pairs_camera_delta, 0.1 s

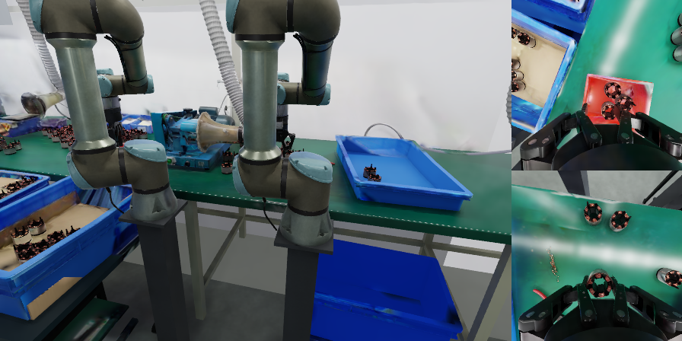R 89 -63 1220, 0 92 40, -99 -5 11, 49. L -603 -106 1297, 2 92 38, -16 -38 91, 60. Camera 519, 0 -92 -40

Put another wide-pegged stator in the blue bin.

R: position x=+68 y=+0 z=-30 rotation rx=+0.0 ry=+0.0 rz=+0.0 grip=-12 | L: position x=+59 y=+16 z=-39 rotation rx=-0.8 ry=+7.3 rz=+1.0 grip=+6
